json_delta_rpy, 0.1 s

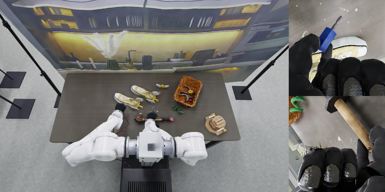R 317 -58 15, -1 -19 -98, -100 3 1, 11, tips 12 -146 198, 10 -158 188, 2 -128 109, 15 -127 98, 24 -125 89. L 365 203 88, 0 -25 -97, 98 20 -5, 12, tips -7 150 186, -2 162 181, -18 123 105, -6 123 92, 0 126 80. Camera -151 42 1347, 47 -2 -88, 0 -100 2

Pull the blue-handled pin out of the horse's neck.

{"right": {"grip": 0.00}, "left": {"position": {"x": 3.5, "y": 12.8, "z": -5.4}, "rotation": {"roll": 3.7, "pitch": 0.1, "yaw": 0.4}, "grip": 0.00}}
